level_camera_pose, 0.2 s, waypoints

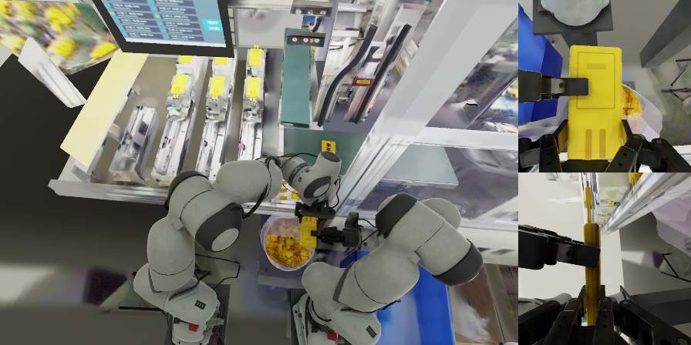R 242 1037 338, -98 12 13, 10 99 -10, 18. L 226 1039 392, -8 95 -30, -99 -3 14, 70. Camera 1206, 1 85 52, 100 -2 0
R560759334402512513510599490018 L557760348492595470401497514070

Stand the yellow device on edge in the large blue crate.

R560759334402512513510599490000 L557760348492595470401497515088
